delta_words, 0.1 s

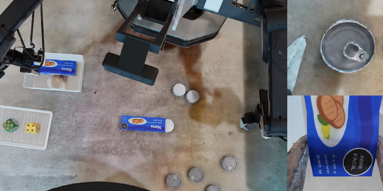R -493 1084 327, 31 95 -2, -6 -1 -100, 68. L 498 1103 60, 7 94 -34, -98 0 -21, 91. Camera 1144, 0 99 17, 100 0 0

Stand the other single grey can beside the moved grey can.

R right 2 down 18 away 5 tipaway 1 tipright 1 close 40 L left 2 down 13 tipaway 0 close 4
